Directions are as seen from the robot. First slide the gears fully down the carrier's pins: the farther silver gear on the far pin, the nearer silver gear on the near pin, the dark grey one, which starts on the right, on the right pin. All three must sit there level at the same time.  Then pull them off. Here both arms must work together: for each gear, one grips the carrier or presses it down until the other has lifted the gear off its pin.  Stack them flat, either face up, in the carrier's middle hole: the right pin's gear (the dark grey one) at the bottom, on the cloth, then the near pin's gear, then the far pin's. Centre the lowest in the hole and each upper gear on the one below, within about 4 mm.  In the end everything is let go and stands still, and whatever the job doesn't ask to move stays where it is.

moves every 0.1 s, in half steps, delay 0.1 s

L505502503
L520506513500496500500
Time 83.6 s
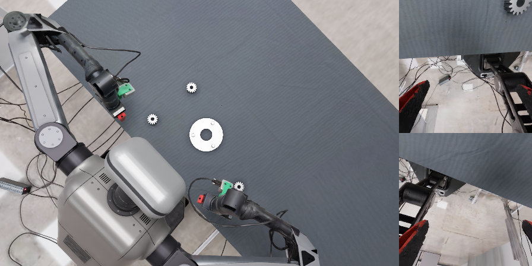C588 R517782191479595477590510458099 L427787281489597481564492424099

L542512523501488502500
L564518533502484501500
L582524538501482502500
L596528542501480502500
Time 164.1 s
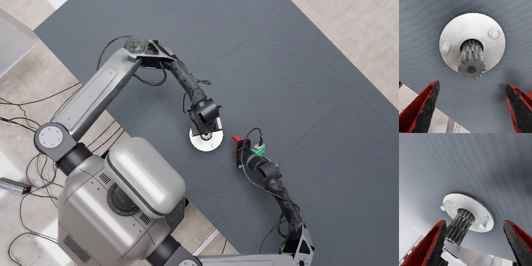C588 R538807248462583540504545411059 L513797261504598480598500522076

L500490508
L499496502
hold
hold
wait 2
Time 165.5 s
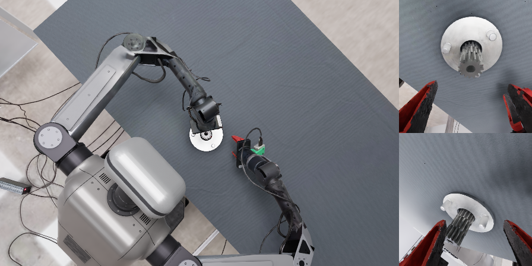C588 R538807248462583540504545411059 L513794262505598480597500523079

done
